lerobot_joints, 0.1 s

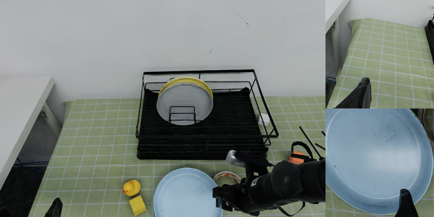R joints 36 97 -33 40 12 4, 225 -99 95, 19 34 -92, -9 -93 -36, 39. L joints 0 1 2 3 22 -15, 175 303 226, 92 2 -38, 7 -99 13, 100. Camera 23 31 669, 67 3 -74, -1 -100 -5
{"right_j1.pos": 35.9, "right_j2.pos": 97.1, "right_j3.pos": -32.8, "right_j4.pos": 40.1, "right_j5.pos": 11.9, "right_j6.pos": 3.6, "right_grip.pos": 39, "left_j1.pos": 0.4, "left_j2.pos": 1.3, "left_j3.pos": 2.1, "left_j4.pos": 3.3, "left_j5.pos": 21.8, "left_j6.pos": -15.2, "left_grip.pos": 100}

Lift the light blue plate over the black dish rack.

{"right_j1.pos": 43.5, "right_j2.pos": 101.4, "right_j3.pos": -27.5, "right_j4.pos": 43.6, "right_j5.pos": -3.8, "right_j6.pos": 13.1, "right_grip.pos": 38, "left_j1.pos": 0.4, "left_j2.pos": 1.3, "left_j3.pos": 2.1, "left_j4.pos": 3.3, "left_j5.pos": 21.8, "left_j6.pos": -15.2, "left_grip.pos": 100}
